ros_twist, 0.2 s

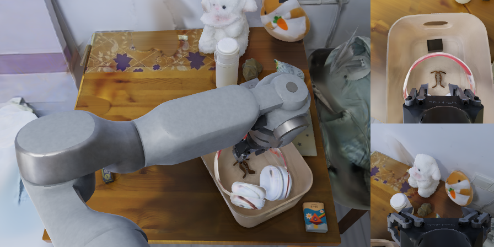R 665 -216 333, 56 9 -83, 16 -99 -1, 102. L 417 -7 98, 20 3 -98, 9 -100 -1, 45. Camera 65 199 878, 53 -10 -84, -29 -95 -8

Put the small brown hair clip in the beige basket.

right_twist: {linear: {x: 0.000, y: 0.000, z: 0.000}, angular: {x: 0.00, y: 0.00, z: 0.00}}
right_gripper: {position: 0.102}
left_twist: {linear: {x: -0.031, y: 0.012, z: 0.197}, angular: {x: 0.00, y: 0.00, z: 0.00}}
left_gripper: {position: 0.047}
